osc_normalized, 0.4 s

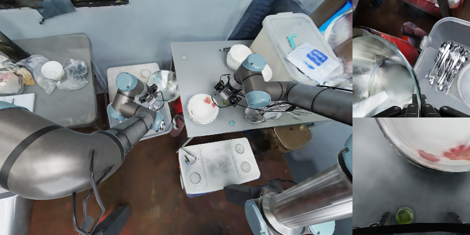R 538 -339 10, 0 0 -100, 87 50 0, 88. L 667 27 -76, 21 -36 -91, -45 79 -42, 6. Camera 243 81 733, 31 -19 -93, -22 -97 12

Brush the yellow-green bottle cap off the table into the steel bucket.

[0.169, 0.097, -0.003, 0.000, 0.000, 0.000, -1.00, 0.000, 0.000, 0.000, 0.000, 0.000, 0.000, 1.00]
